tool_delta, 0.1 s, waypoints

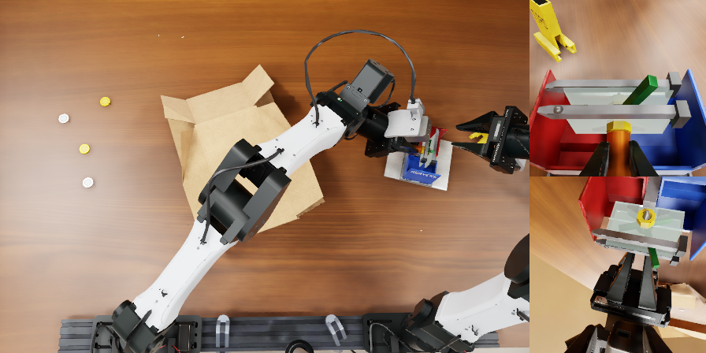R 358 744 311, -62 69 37, -29 23 -93, 29. L 301 840 329, 84 50 -21, -25 1 -97, 14. Camera 896, 0 95 30, 100 0 0

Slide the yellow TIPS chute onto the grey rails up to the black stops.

R557478480509514529521 L500500500501500500498
